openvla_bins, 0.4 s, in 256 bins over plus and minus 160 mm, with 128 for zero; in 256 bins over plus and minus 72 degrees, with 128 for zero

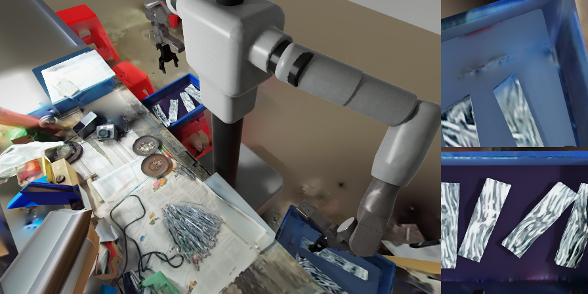R -258 -405 1254, 9 67 74, -70 57 -43, 70. L 350 331 877, 0 35 94, 74 -63 23, 66. Camera 892, 0 -60 -80

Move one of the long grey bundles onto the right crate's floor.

128 128 128 128 128 128 255 163 152 131 104 114 103 237
